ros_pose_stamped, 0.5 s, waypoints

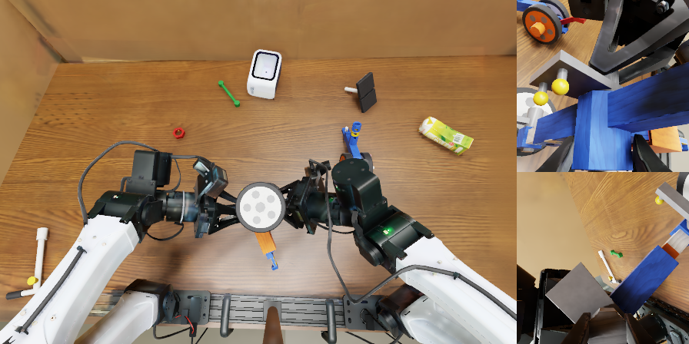R 205 12 197, 21 89 -41, -36 -32 -88, 22. L 188 74 191, 7 -91 -40, -86 -26 45, 33. Camera 42 6 748, 38 5 -92, 2 -100 -5
right_pose: {position: {x: 0.2053, y: 0.0122, z: 0.1972}, orientation: {x: -0.812, y: 0.212, z: 0.013, w: 0.544}}
right_gripper: {position: 0.0220}
left_pose: {position: {x: 0.1877, y: 0.0743, z: 0.1909}, orientation: {x: 0.738, y: -0.397, z: 0.293, w: 0.461}}
left_gripper: {position: 0.0329}

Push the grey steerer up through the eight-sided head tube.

right_pose: {position: {x: 0.1759, y: 0.0266, z: 0.2031}, orientation: {x: -0.826, y: 0.127, z: 0.095, w: 0.541}}
right_gripper: {position: 0.0027}
left_pose: {position: {x: 0.1822, y: 0.0632, z: 0.2126}, orientation: {x: 0.697, y: -0.418, z: 0.308, w: 0.494}}
left_gripper: {position: 0.0117}
